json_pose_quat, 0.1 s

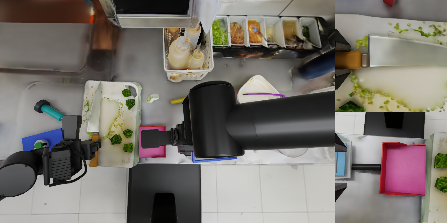R 275 -60 137, -8 7 -99, 99 6 -8, 47. L 257 283 28, 20 0 -98, 2 -100 0, 29. Camera 293 -6 707, 14 -1 -99, 0 -100 1
{"right": {"position": [0.275, -0.060, 0.137], "rotation": [0.054, -0.684, -0.728, 0.003], "gripper": 0.047}, "left": {"position": [0.257, 0.283, 0.028], "rotation": [0.000, 0.995, 0.008, 0.103], "gripper": 0.029}}

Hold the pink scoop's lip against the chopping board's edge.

{"right": {"position": [0.274, -0.053, 0.131], "rotation": [0.069, -0.683, -0.727, 0.005], "gripper": 0.042}, "left": {"position": [0.258, 0.283, 0.028], "gripper": 0.024}}
